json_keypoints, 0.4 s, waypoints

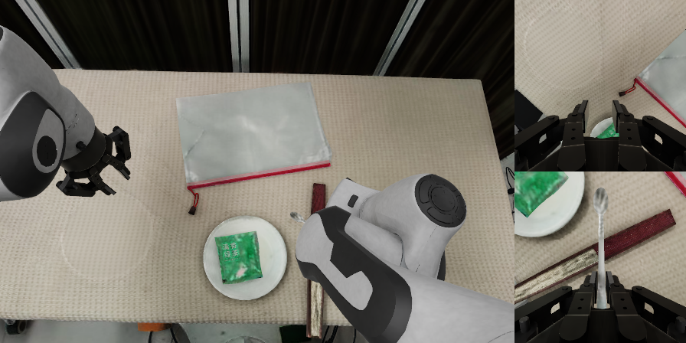R 334 -190 93, 3 16 -99, 86 -50 -5, 10. L 403 228 218, -9 -13 -99, 80 -60 1, 28. Camera 188 -16 860, 35 -1 -94, 3 -100 2
{"right": {"points": [330.3, -208.3, 211.5, 321.3, -182.1, 93.8, 347.2, -197.2, 92.3]}, "left": {"points": [413.8, 243.3, 336.9, 422.5, 213.2, 218.6, 383.9, 242.2, 218.2]}}

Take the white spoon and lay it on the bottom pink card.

{"right": {"points": [314.1, -274.8, 203.6, 307.6, -253.1, 85.4, 324.4, -264.7, 84.1]}, "left": {"points": [408.4, 245.0, 340.6, 414.1, 213.8, 222.3, 376.6, 243.7, 222.4]}}
